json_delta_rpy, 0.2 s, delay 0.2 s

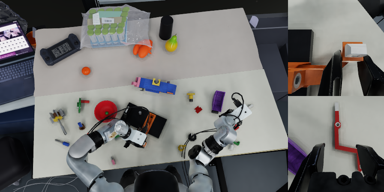R 321 -372 90, 38 -61 -70, -85 -52 -1, 43. L 210 40 42, -31 -62 -72, -89 45 0, 18. Camera 64 33 1021, 36 0 -93, -1 -100 -1

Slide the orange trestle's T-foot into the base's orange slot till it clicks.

{"right": {"grip": 0.52}, "left": {"position": {"x": 3.9, "y": -2.0, "z": -0.5}, "grip": 0.00}}
